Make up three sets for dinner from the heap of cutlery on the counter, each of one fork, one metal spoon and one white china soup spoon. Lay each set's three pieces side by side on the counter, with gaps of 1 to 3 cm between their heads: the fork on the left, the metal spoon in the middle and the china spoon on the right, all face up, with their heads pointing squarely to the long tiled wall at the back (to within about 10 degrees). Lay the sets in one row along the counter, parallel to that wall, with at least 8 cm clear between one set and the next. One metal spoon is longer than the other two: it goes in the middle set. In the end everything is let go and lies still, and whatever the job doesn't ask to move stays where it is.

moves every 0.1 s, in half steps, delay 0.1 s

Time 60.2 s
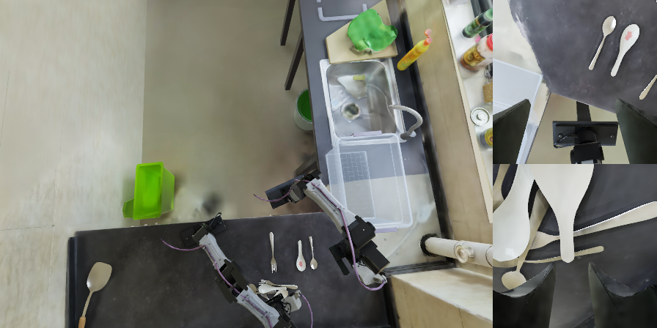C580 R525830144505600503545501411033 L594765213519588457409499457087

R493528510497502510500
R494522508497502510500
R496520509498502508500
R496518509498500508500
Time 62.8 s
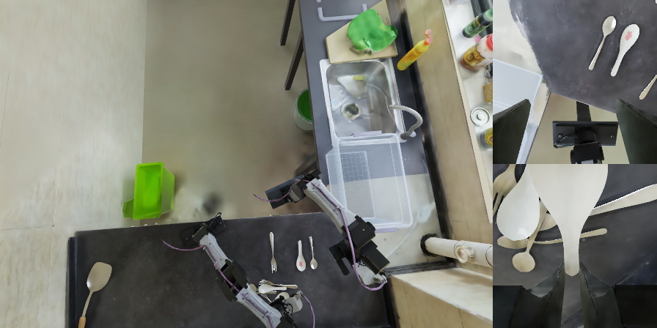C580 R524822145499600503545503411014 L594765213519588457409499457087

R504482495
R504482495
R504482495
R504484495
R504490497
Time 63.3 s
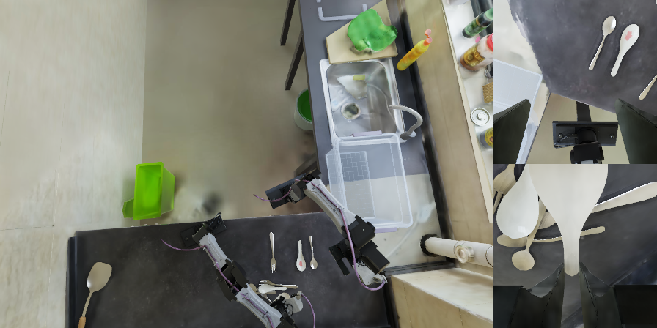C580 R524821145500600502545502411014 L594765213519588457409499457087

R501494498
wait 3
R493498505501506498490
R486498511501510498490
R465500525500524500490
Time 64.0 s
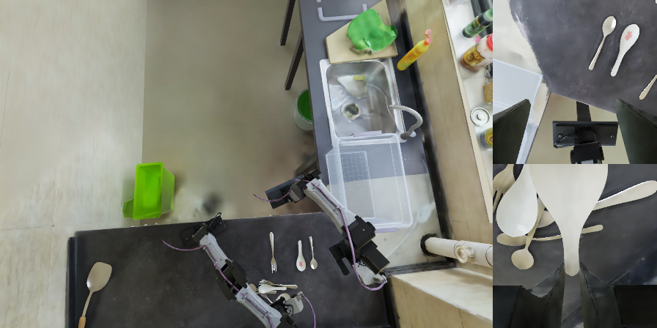C580 R524821145500600502544502410014 L594765213519588457409499457087

R450494538498534499490
R441480545496546498490
R434472544495552497490
R428476543495556497490
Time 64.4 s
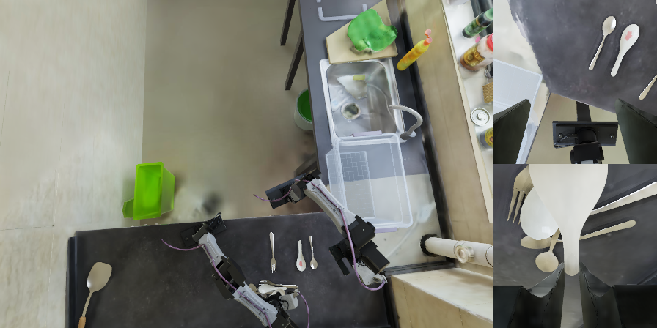C580 R517822152498600504528504404014 L594765213519588457409499457087

R424484543496558500490
R424488543496558500490
R425490544495558502490
R425492544495558502490
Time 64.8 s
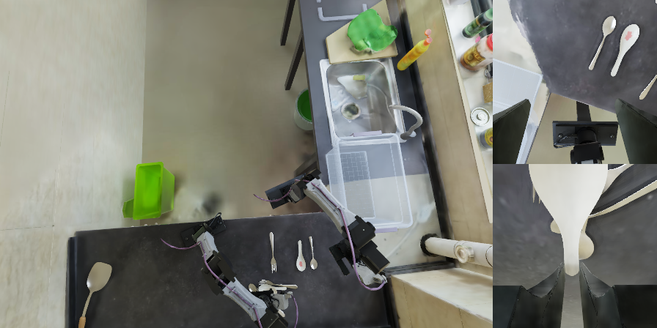C580 R507822159498600504505504400014 L594765213519588457409499457087

R425492544495558502490
R425492544495560502490
R426494542495558502490
R428496543495558502490
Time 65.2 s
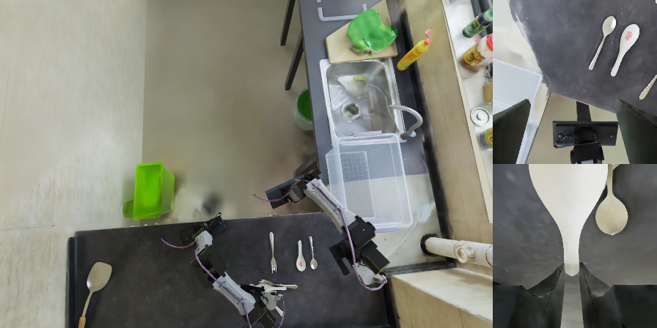C580 R496821167497600505477504403014 L594765213519588457409499457087

R427498545495558502490
R427498545495558502490
R427498545495558502490
R427500545495556502490
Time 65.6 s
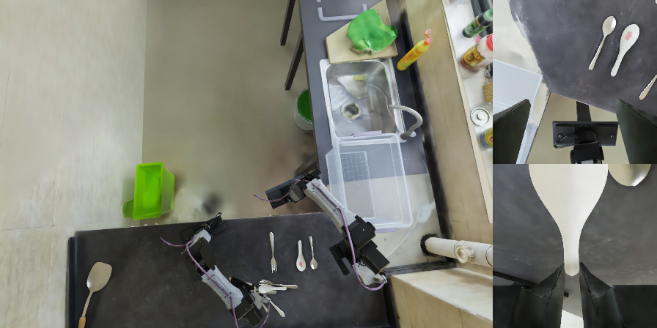C580 R485820174497600505451503413014 L594765213519588457409499457087

R429502546496556503490
R429504546496556503490
R428506547497556505490
R427506549497554505490
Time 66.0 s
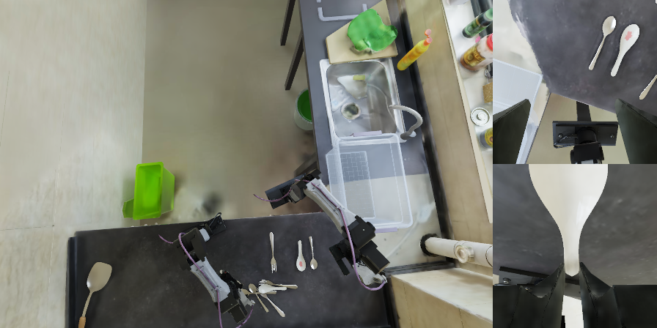C580 R474820181497600506429502430014 L594765213519588457409499457087

R426506551499554506490
R426506551500554504490
R426506556502554505490
R428508556502552505490
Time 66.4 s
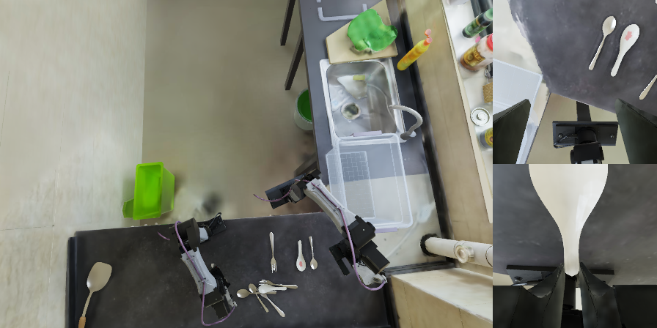C580 R462820188498600506410501456014 L594765213519588457409499457087

R428510556502550505490
R432514554504548506490
R439516548504542506490
R458516537504528506490
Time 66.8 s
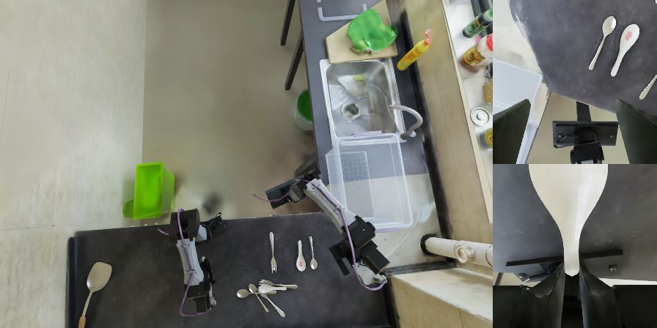C580 R452820195499600507402500479014 L594765213519588457409499457087

R470526530508518506490
R478534523511510505490
R480538524513510504490
R486538515512506503490
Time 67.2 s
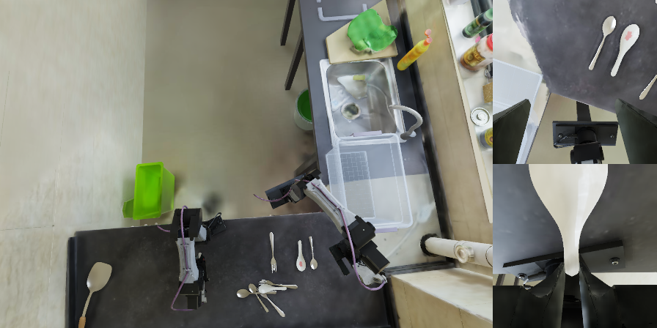C580 R448823198498599512400500491014 L594765213519588457409499457087

R489532513510502503490
R490530511510500503490
R490530511507500503490
R492528512507500503490
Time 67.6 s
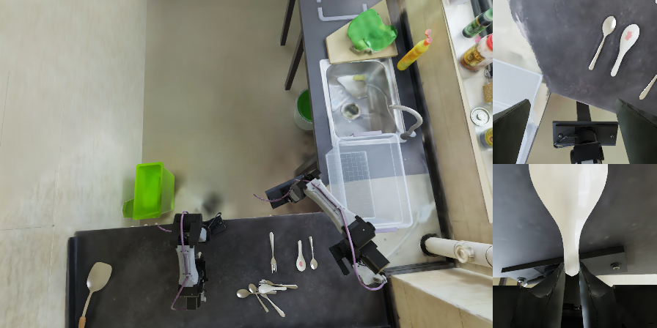C580 R448826198499599516400500492014 L594765213519588457409499457087

R493524514507500503490
R491524514507498503490
R492520512
R491516514
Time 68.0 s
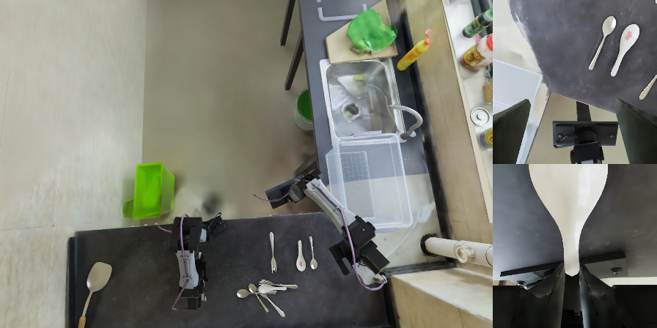C580 R447829198499598518400500492014 L594765213519588457409499457087

R493512514
R493512514
R494512513
R492512512
R493508510
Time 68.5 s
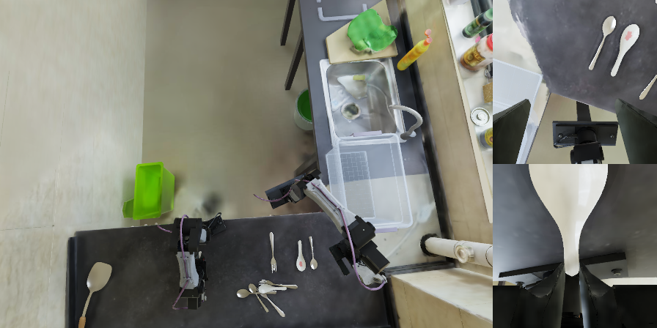C580 R447829199498598519400499492014 L594765213519588457409499457087

R496504505
R496502503500500500527
R498500499498500499527
R498500499498500499522
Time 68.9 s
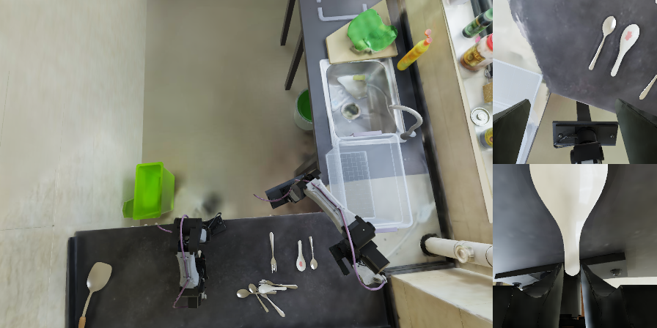C580 R447830200497598520400499492028 L594765213519588457409499457087

hold
hold
hold
hold
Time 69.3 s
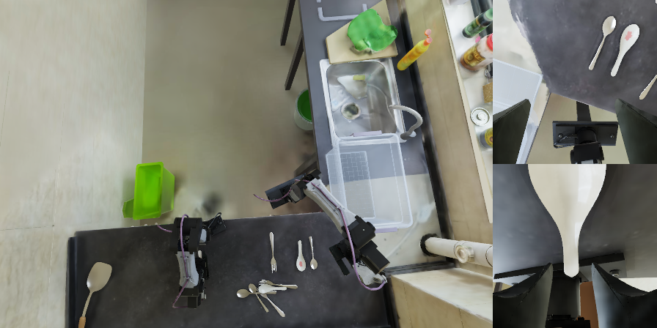C580 R446830200497598520400499492040 L594765213519588457409499457087

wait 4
R501490503496500500500
R501482503491502500500
R502458505482502500500
R501440512478502500500
R506434501473506500514
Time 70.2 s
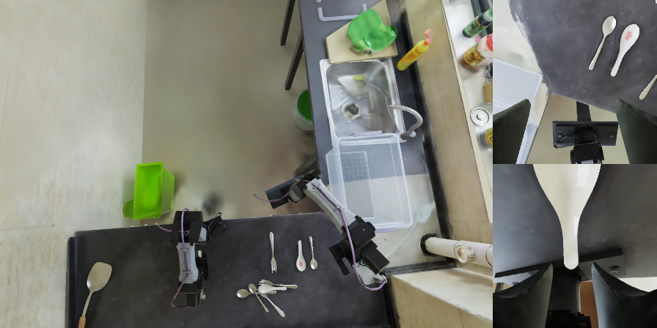C580 R446827200497599512400498492040 L594765213519588457409499457087

R511434483471512499514
R526450464478526500509
R541466457485536499500
R552480452490546497500
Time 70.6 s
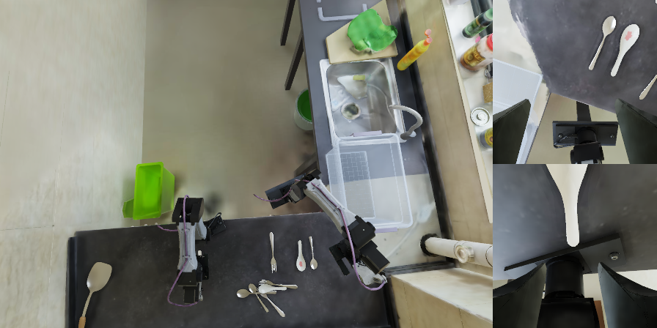C580 R448819199497600499400497498054 L594765213519588457409499457087

R555484447492554498500
R558486439491558500500
R559486438491560500500
R557486437488562501500
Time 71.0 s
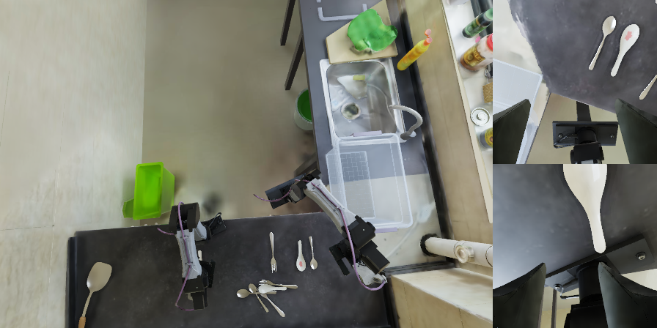C580 R456818193497600498402497519054 L594765213519588457409499457087

R557486437488562501500
R557488437489562504500
R558488435489562504500
R556488434489562504500
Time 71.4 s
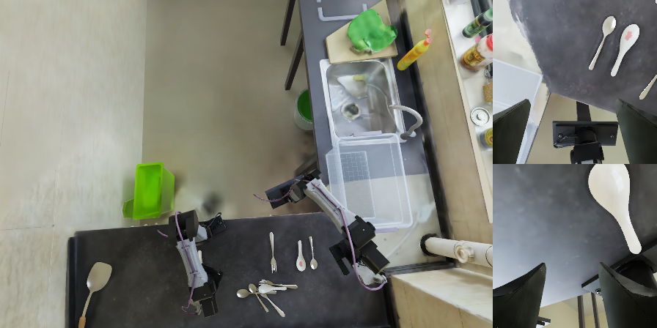C580 R464818185494600496411497545054 L594765213519588457409499457087

R556488434489560504500
R557488432488560506500
R559490433488560506500
R557490432488560507500
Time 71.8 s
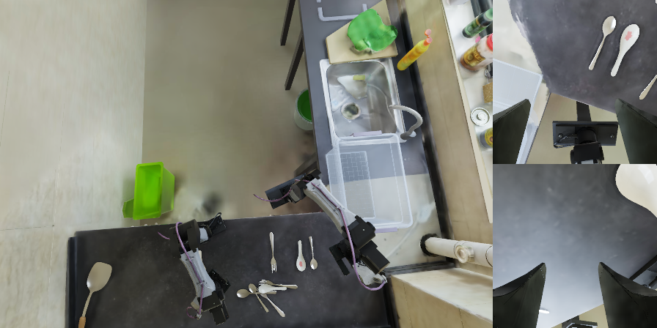C580 R472817177491599496426496567054 L594765213519588457409499457087

R556492434489560508500
R556492436489560508500
R555492438491560509500
R553492441491558509500
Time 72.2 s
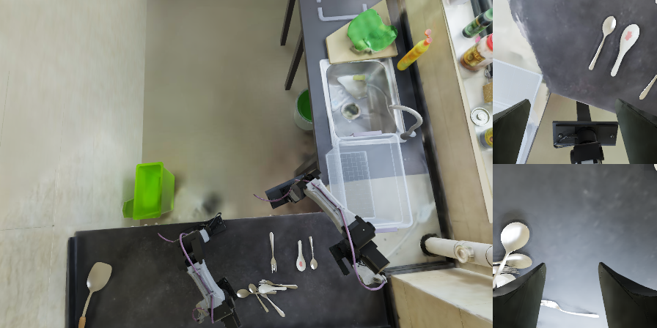C580 R481817167486599495446497584054 L594765213519588457409499457087

R549494446492552507500
R539494457494544508500
R534494463495536506500
R531496468495530506500
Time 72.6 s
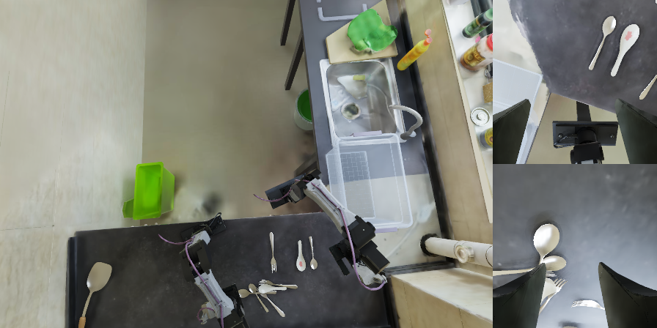C580 R488816160482598497469497595054 L594765213519588457409499457087

R528496474495526506500
R525498476497522507500
R522498477497518507500
R518498482497514505500
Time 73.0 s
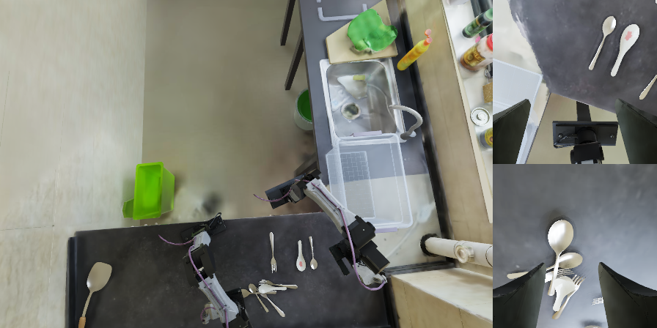C580 R491816157481598498479498598054 L594765213519588457409499457087

R519498485497512505500
R519498485497512505500
R520498485497512505500
R514500489497508505500
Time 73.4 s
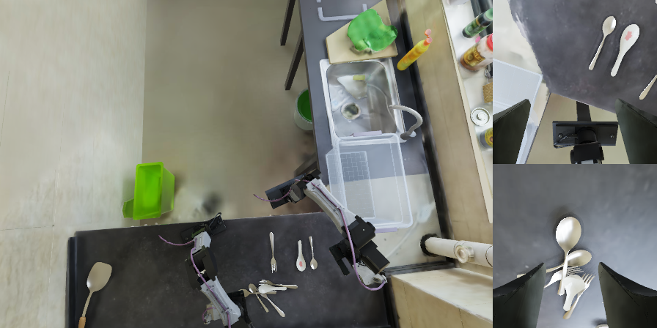C580 R492816155480598499485498599054 L594765213519588457409499457087

R511500492497506505500
R510500494497504505500
R510500494
R510500494
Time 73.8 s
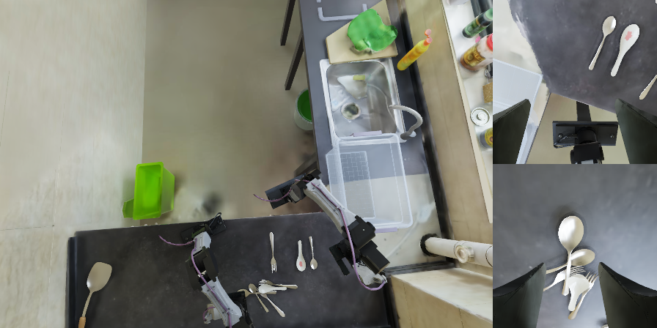C580 R493816154479598499488499599054 L594765213519588457409499457087

R506500496
hold
hold
hold
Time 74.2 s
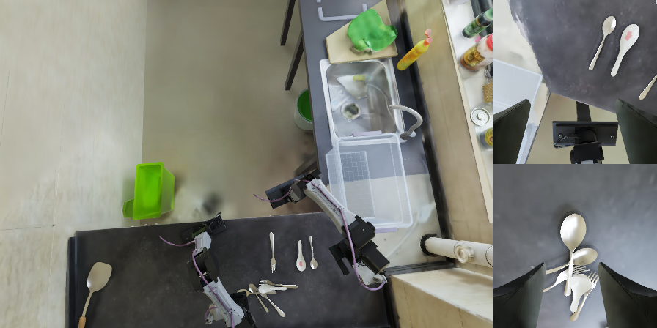C580 R494816154477597498489499599054 L594765213519588457409499457087

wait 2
R502506501502500496500
R502514501502502492500
R502530501501506480500
R499548506503510470500
R496556518507512463500
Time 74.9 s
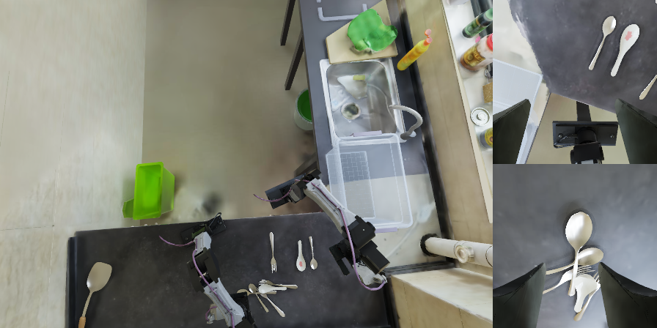C580 R495820153481598497490501599054 L594765213519588457409499457087

R496548518504512460500
R499540520505508467500
R501538521506504474500
R503534517507500481500
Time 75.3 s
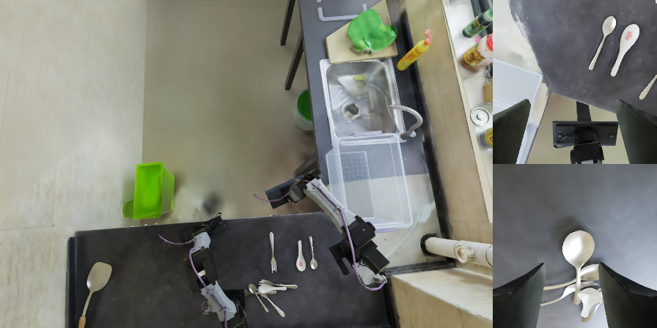C580 R494830153495600498497502600054 L594765213519588457409499457087

R501530516508500488500
R499528515508498493500
R497532514507498495500
R495530515509498495500
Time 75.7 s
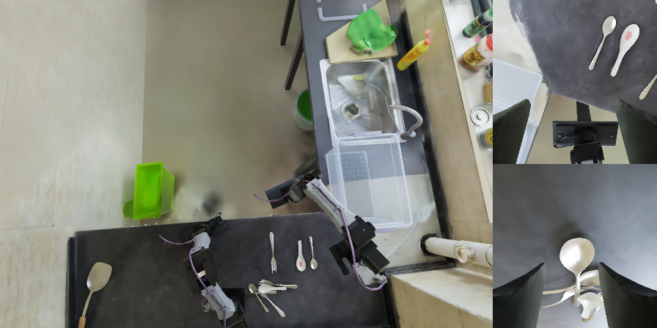C580 R495833153499600499498501600054 L594765213519588457409499457087

R495524515509498495500
R496518513507498495500
R494514513505500494500
R494512513505500494500
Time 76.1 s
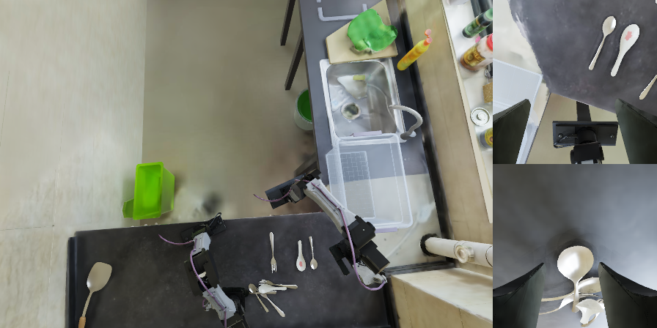C580 R495835154499600500498500600054 L594765213519588457409499457087

R494512513505500494500
R495510511504500495500
R496506509
R499502506
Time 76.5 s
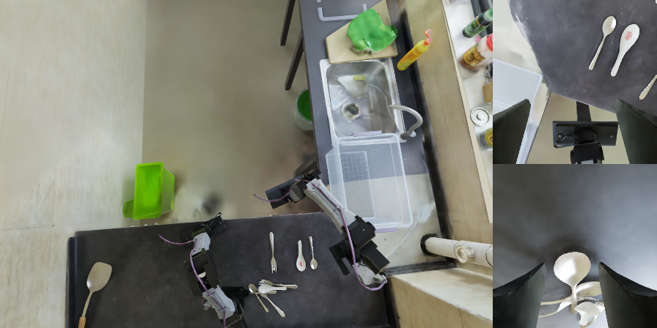C580 R495837155500600502498498600054 L594765213519588457409499457087

hold
R500498500501500498460
R501498498498500499460
R501498498498500499462
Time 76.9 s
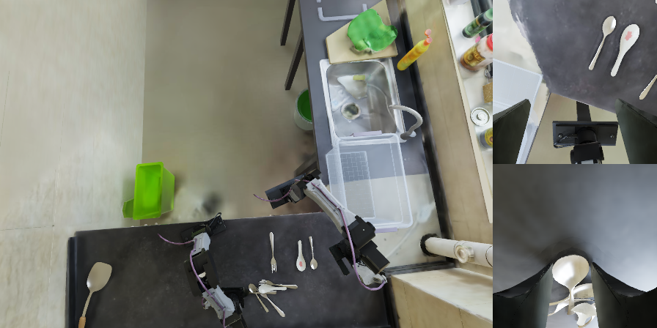C580 R495837155501600503498497600036 L594765213519588457409499457087

R501498498498500499465
R500498500500500500465
R500498500500500500465
R499496497
R501496494
R501490489
R501484485496500498490
R502464481493500497490
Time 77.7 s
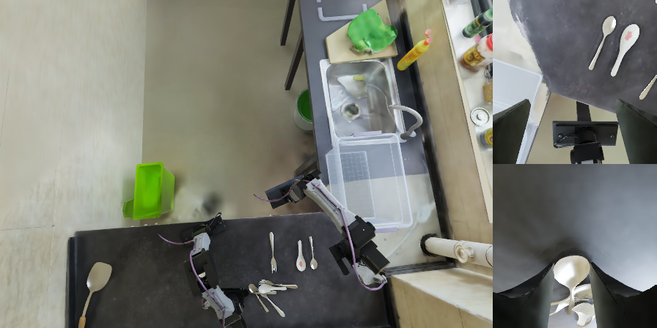C580 R494837155501600503498497600036 L594765213519588457409499457087

R504446482489500495490
R505426480489500495490
R507412477491500496490
R509424478495500497490
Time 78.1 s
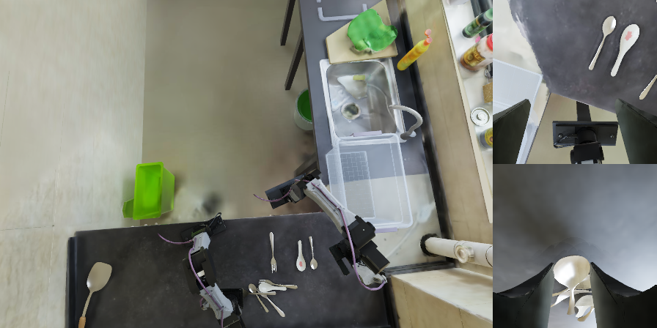C580 R494832155501600503498497600036 L594765213519588457409499457087

R509442478498500499490
R506462483
R506474483
R503486488
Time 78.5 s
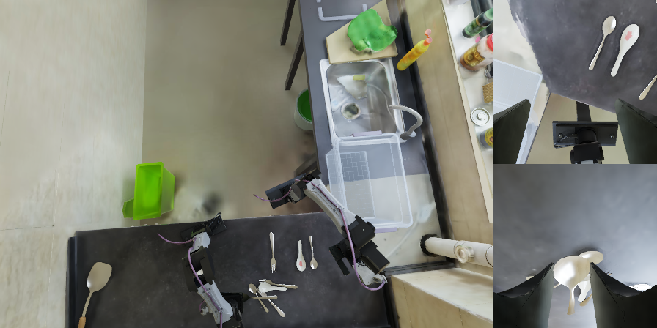C580 R494825154501600503498497600036 L594765213519588457409499457087

R503486488
R505486489
R505486489
R504492491
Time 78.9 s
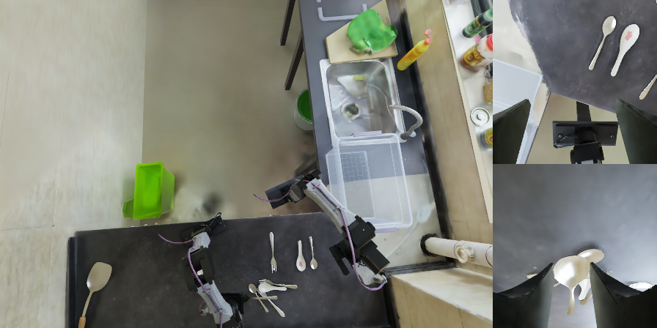C580 R494824153502600502498498600036 L594765213519588457409499457087

R502496496
hold
hold
hold
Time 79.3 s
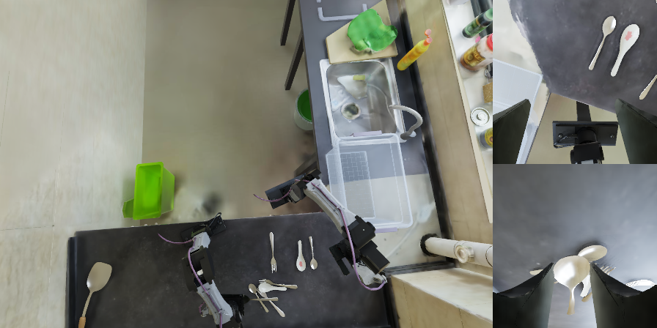C580 R495823152502600502498498600036 L594765213519588457409499457087

hold
R503504504500494500490
R505504507500490500490
R513504515502476501490
R520506523502466501490
R526506528502456501490
R533504534502448501490
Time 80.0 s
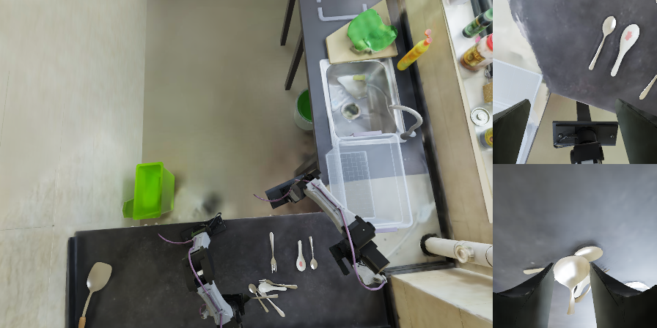C580 R495823154502600502489498599036 L594765213519588457409499457087

R534504536503444499490
R534504536503444499490
R534504536502442501490
R535504537502442501490
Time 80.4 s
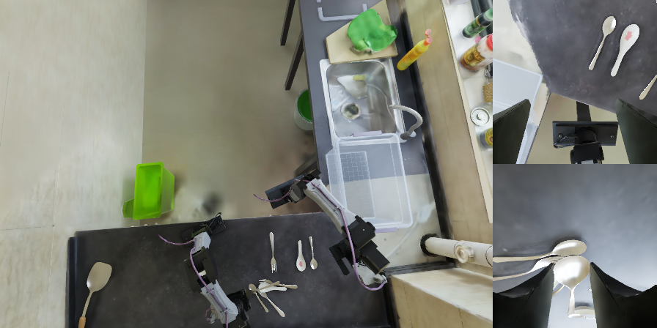C580 R500824158501600504464497593036 L594765213519588457409499457087

R533504538502442501490
R529504536504444502490
R529504536501444503490
R530506535501444503490
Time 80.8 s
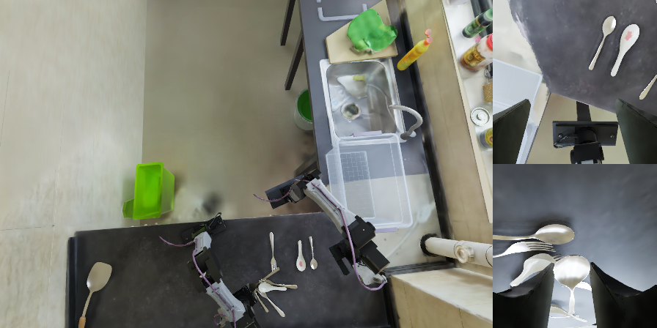C580 R505824164499600506438495578036 L594765213519588457409499457087

R529506536501444503490
R528506534500444504490
R525506535500444504490
R525504532498442504490
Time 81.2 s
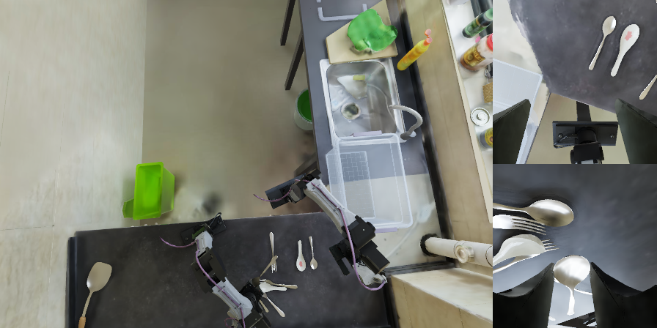C580 R509824168498600507421494561036 L594765213519588457409499457087

R523506531497442505490
R523506531497444505490
R523506531497444507490
R521506530497444507490
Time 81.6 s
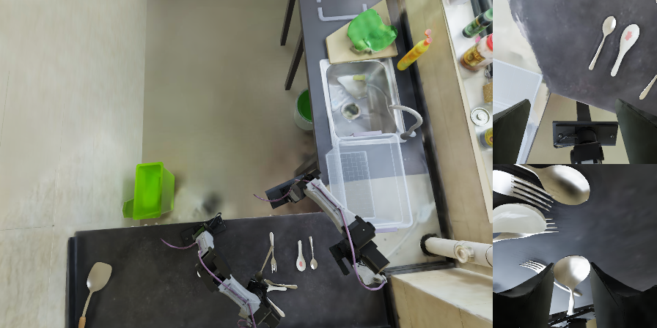C580 R514825173496600507408493538036 L594765213519588457409499457087

R522506528495444506490
R522508528495444506490
R520510527495446506490
R518512527497448507490
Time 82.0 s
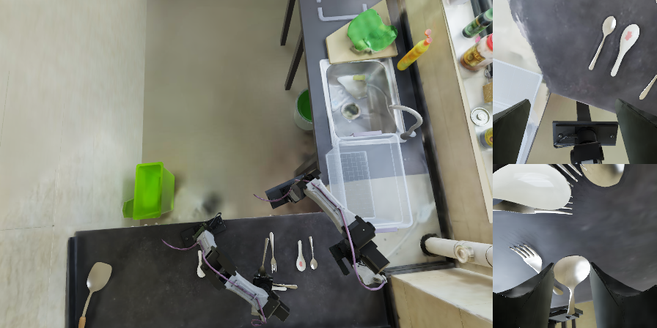C580 R518825178493600505401493512036 L594765213519588457409499457087

R513522520497458507490
R509530513497468507490
R505532509497478507490
R502530505497484505490
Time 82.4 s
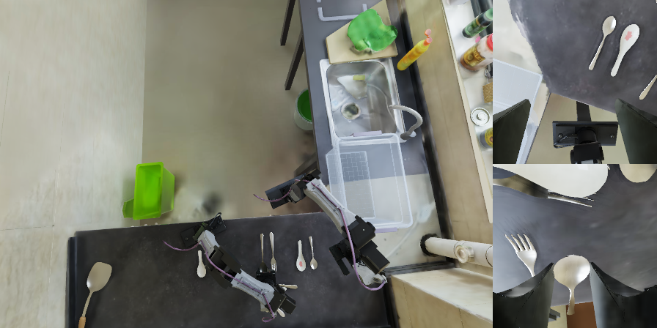C580 R520828182490599504401490493036 L594765213519588457409499457087

R501528503497490505490
R498528504497492505490
R498530504497494505490
R497530505497494505490
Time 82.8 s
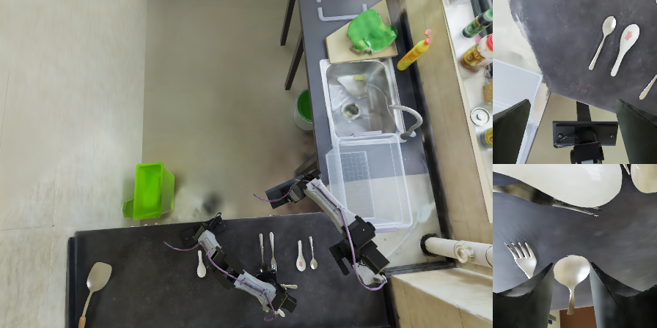C580 R521831181489599504401490490036 L594765213519588457409499457087

R494528508498494508490
R493528510498494508490
R493524510499494506490
R493520510497494505490
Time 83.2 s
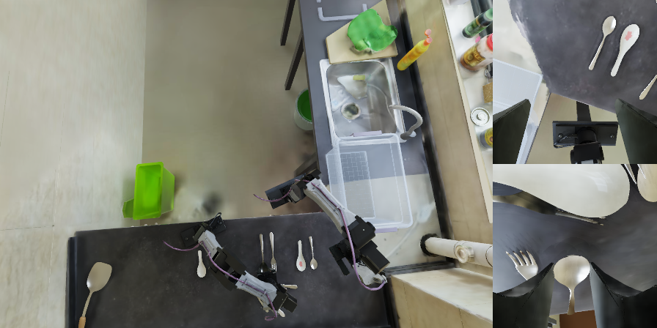C580 R521833181489599504401489490036 L594765213519588457409499457087

R493518510497496505490
R490518511499496506490
R490516511499496506490
R490516511499494506490
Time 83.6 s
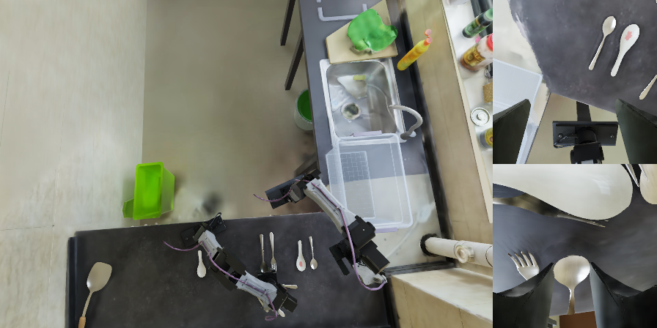C580 R521833181488599504401489489036 L594765213519588457409499457087

R493514510497496505490
R496510505
R497504501499500502514
R498502499499500502514
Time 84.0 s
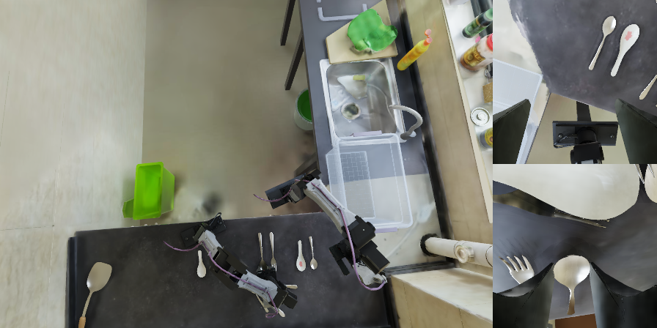C580 R520835182486599503402487487036 L594765213519588457409499457087

R498500499500500500513
hold
hold
hold
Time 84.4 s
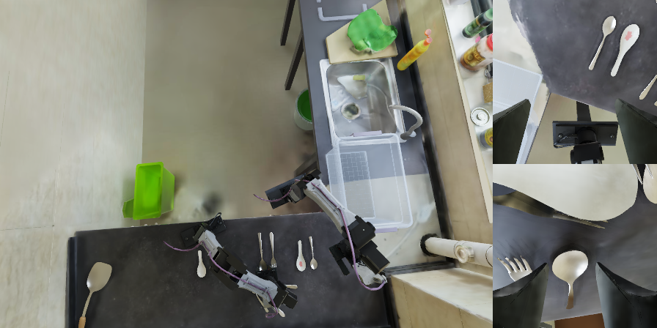C580 R520835182486599503402486487048 L594765213519588457409499457087

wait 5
R500492500 L494504495500506500473
R500484500499500497500 L486508491500510500473
R497464501495500493500 L470520479500524500485
R497444501494500490500 L452530470500538500500
